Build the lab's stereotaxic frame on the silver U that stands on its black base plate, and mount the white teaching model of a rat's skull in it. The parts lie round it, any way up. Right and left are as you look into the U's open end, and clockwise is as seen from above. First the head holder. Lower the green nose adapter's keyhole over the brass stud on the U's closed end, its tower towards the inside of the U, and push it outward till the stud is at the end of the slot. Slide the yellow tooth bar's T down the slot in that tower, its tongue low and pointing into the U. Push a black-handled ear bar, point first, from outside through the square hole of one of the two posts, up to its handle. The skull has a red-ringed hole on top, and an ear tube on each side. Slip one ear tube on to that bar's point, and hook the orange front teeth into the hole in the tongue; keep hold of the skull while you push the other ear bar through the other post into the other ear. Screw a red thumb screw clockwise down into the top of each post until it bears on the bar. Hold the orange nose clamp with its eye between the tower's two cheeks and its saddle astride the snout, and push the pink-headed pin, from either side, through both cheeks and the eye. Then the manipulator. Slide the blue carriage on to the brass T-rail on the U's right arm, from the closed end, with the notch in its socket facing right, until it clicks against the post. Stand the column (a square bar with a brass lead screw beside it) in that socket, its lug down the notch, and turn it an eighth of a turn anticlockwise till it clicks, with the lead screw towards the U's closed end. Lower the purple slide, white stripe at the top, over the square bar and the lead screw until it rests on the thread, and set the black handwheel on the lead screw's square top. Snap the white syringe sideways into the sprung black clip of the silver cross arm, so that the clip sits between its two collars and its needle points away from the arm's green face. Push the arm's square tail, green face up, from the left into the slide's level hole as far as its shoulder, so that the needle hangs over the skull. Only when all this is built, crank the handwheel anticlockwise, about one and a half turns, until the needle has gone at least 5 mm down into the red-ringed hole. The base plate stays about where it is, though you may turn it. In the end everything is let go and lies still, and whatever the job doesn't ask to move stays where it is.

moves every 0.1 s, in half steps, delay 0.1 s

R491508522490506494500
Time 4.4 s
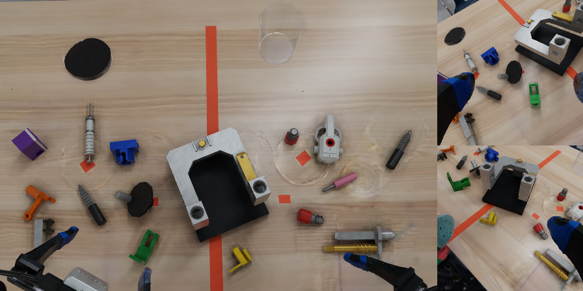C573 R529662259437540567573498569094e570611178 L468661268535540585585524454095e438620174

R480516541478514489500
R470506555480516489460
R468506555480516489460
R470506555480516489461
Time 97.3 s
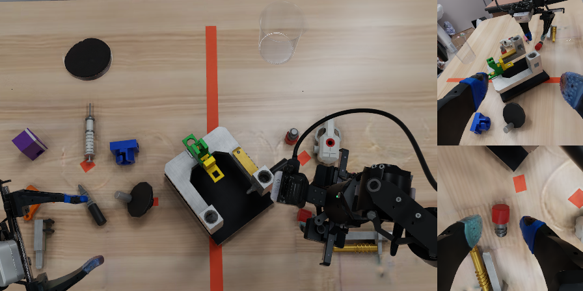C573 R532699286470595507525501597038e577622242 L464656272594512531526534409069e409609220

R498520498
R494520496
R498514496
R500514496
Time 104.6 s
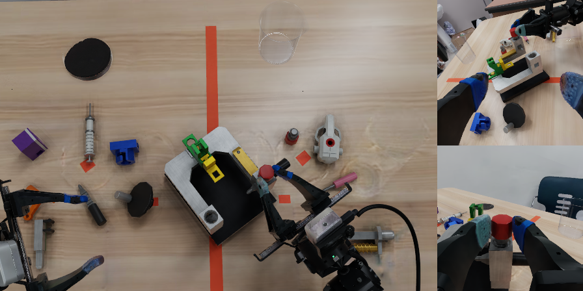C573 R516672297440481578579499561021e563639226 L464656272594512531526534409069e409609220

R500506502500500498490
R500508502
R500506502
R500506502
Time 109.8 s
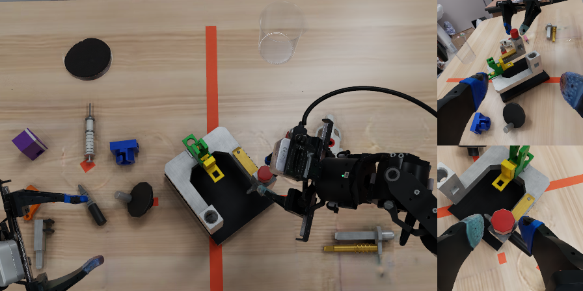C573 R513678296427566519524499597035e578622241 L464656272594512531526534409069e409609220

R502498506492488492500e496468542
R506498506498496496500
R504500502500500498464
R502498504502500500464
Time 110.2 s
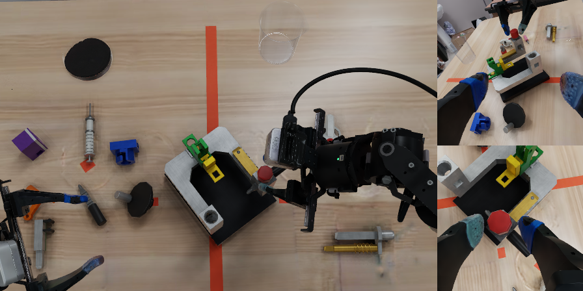C573 R513678296430570510517503599029e577619247 L464656272594512531526534409069e409609220

R502498504502500500478
R502498504500502500478
R502498502500502500478
hold
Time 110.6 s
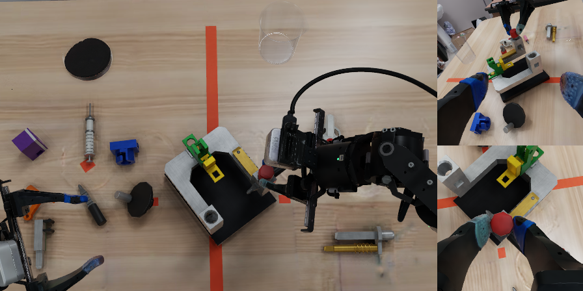C573 R513678296430570510517503599022e577618247 L464656272594512531526534409069e409609220

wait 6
R500500504500516500490
R502500506500532500490
R500502502500538500490
R500500502500538500490
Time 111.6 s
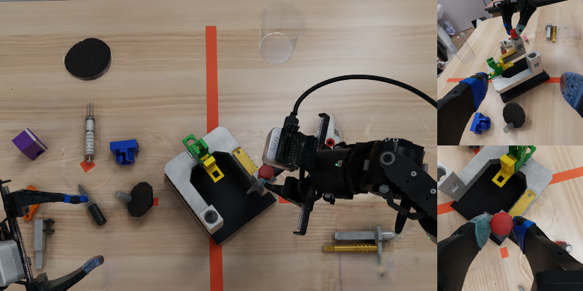C573 R513678297432571519530503595022e578618245 L464656272594512531526534409069e409609220

R500500502500538500490
R500500500502538502490e503518470
R500500500502538502490e501520470
R500500500500538502490
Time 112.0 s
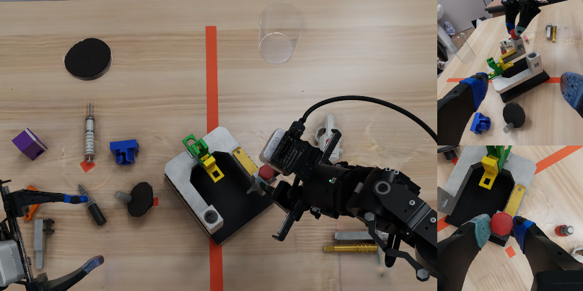C573 R514678298440571537555503583022e580620240 L464656272594512531526534409069e409609220

R500502500500536500490
R500500500500536500490
R500502500500536500490
R500502500500536500490
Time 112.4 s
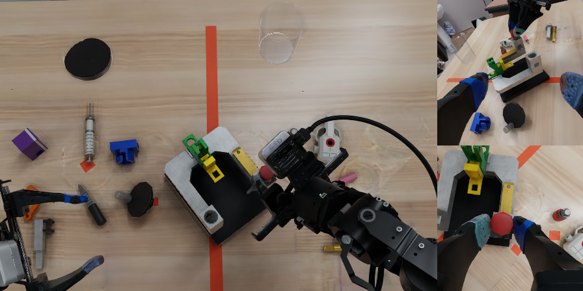C573 R515678298452571552576503565022e579623236 L464656272594512531526534409069e409609220

R500502500500536500490
R500500500500536500490
R500500500500536500490
R500502500500538500490e467538478
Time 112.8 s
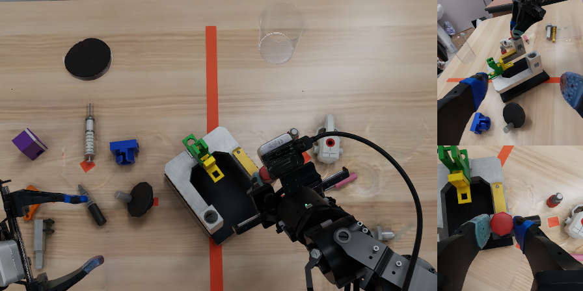C573 R516678298469571563591502542022e576628234 L464656272594512531526534409069e409609220

R502502500500538500490e459544474
R502502500500538502490
R500502500500536502490
R500502498500538502490
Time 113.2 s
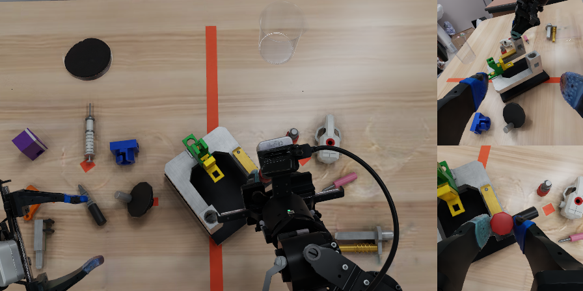C573 R517678298487571569599502517022e567636229 L464656272594512531526534409069e409609220

R500502498500540502490
R500504496498538502490
R500504498498538502490
R500504498498538502490
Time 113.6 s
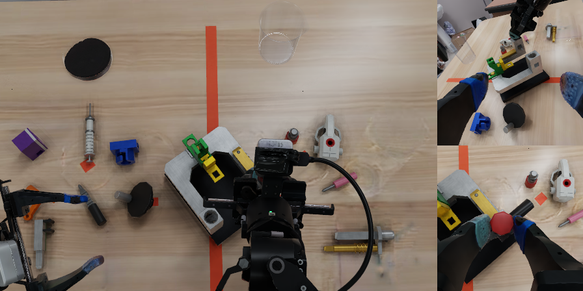C573 R519678298507571570599501489022e549644219 L464656272594512531526534409069e409609220

R498502498500522502490
R496502498
hold
hold
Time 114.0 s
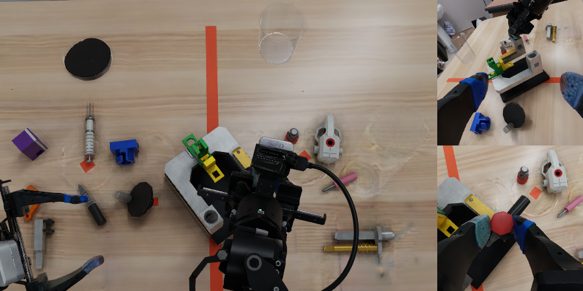C573 R519679297516571569597502476022e538645215 L464656272594512531526534409069e409609220

hold
hold
hold
hold
